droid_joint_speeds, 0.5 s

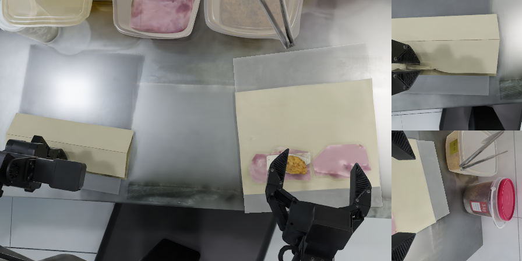R joints 58 -10 -3 -141 -6 21 3, 272 -225 149, 82 12 -57, 14 -99 0, 103. L joints 51 29 -17 -137 -76 43 -70, 76 241 32, 0 1 -100, -98 -20 0, 10. Camera 228 -123 878, 1 14 -99, 35 -93 -13

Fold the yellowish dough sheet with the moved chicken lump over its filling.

[0.00, 0.00, 0.00, 0.00, 0.00, 0.00, 0.00, 0.00, -0.01, -0.01, 0.00, 0.02, 0.01, -0.01, 0.01, 0.91]
